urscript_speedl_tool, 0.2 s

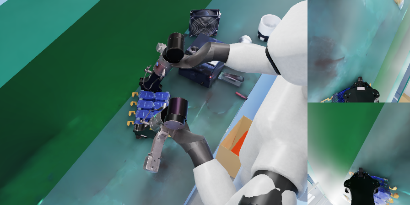R -39 1030 767, -42 90 -7, 90 41 -13, 0. L -57 1030 584, -46 87 19, -87 -48 8, 0. Camera 1040, 0 82 58, 100 1 0

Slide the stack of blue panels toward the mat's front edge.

speedl(in_tool([-0.019, -0.001, 0.004, 0.00, 0.01, 0.01]), a=5) # right
rq_move(255) # right
speedl(in_tool([0.023, 0.004, 0.000, 0.00, 0.00, 0.00]), a=5) # left
rq_move(255) # left
